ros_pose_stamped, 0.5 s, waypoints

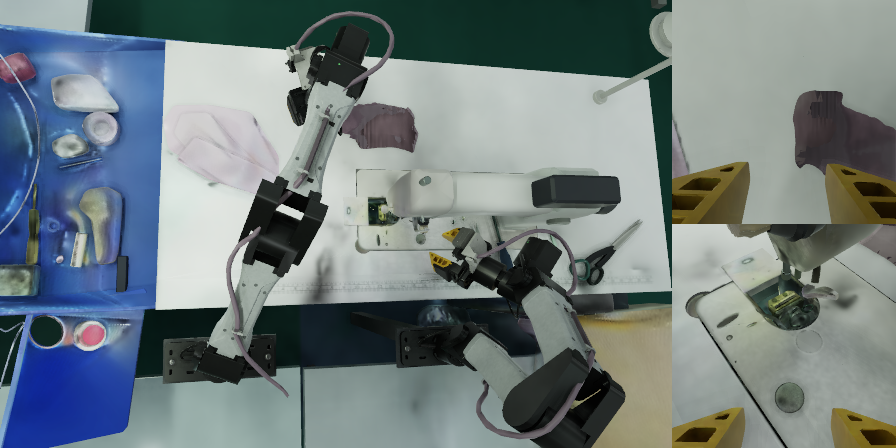R 208 -215 59, 51 62 -60, 78 -62 3, 44. L 489 59 73, 20 8 -98, 39 -92 0, 38. Camera 147 197 936, 12 -21 -97, -2 -98 21
right_pose: {position: {x: 0.2076, y: -0.2152, z: 0.0590}, orientation: {x: -0.801, y: -0.397, z: -0.409, w: 0.183}}
right_gripper: {position: 0.0441}
left_pose: {position: {x: 0.4890, y: 0.0593, z: 0.0727}, orientation: {x: -0.974, y: -0.197, z: -0.106, w: 0.020}}
left_gripper: {position: 0.0375}

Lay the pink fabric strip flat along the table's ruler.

right_pose: {position: {x: 0.2113, y: -0.2075, z: 0.0573}, orientation: {x: -0.793, y: -0.392, z: -0.420, w: 0.204}}
right_gripper: {position: 0.0437}
left_pose: {position: {x: 0.4967, y: 0.0540, z: 0.0687}, orientation: {x: -0.973, y: -0.200, z: -0.108, w: 0.028}}
left_gripper: {position: 0.0369}
